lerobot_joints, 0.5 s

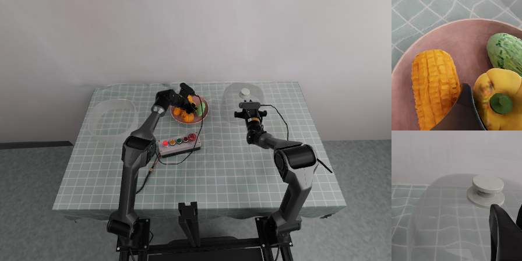R joints 10 107 -55 18 -43 -13, 510 -225 143, 99 -2 -15, -2 -100 1, 17. L joints -20 136 -125 -24 50 41, 553 42 83, 42 -45 -79, -74 -67 0, 51. Camera -107 10 884, 54 1 -84, -2 -100 -2
{"right_j1.pos": 9.9, "right_j2.pos": 107.5, "right_j3.pos": -54.7, "right_j4.pos": 17.7, "right_j5.pos": -43.1, "right_j6.pos": -12.7, "right_grip.pos": 17, "left_j1.pos": -19.5, "left_j2.pos": 136.1, "left_j3.pos": -124.8, "left_j4.pos": -23.8, "left_j5.pos": 49.8, "left_j6.pos": 41.1, "left_grip.pos": 51}

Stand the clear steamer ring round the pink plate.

{"right_j1.pos": 9.9, "right_j2.pos": 107.5, "right_j3.pos": -54.7, "right_j4.pos": 17.7, "right_j5.pos": -43.1, "right_j6.pos": -12.7, "right_grip.pos": 18, "left_j1.pos": -15.2, "left_j2.pos": 125.5, "left_j3.pos": -115.4, "left_j4.pos": -21.1, "left_j5.pos": 51.1, "left_j6.pos": 36.4, "left_grip.pos": 51}
